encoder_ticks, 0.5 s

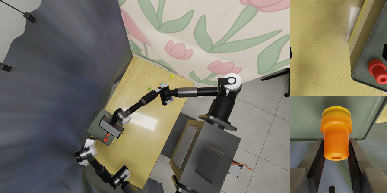R joints 151 -112 38 62 52 -74 -18, 525 189 260, 10 65 -75, -99 14 0, 17. L joints -138 -92 122 -93 -22 134 -51, 567 296 294, 6 10 -99, 20 -98 -9, 81. Camera 353 -54 1359, 5 -11 -99, -90 -43 0
3767,777,2480,2757,2635,1210,1846,17,480,1004,3435,992,1803,3569,1470,81

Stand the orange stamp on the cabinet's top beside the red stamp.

3768,788,2460,2755,2654,1229,1841,0,480,1004,3435,992,1803,3569,1470,82
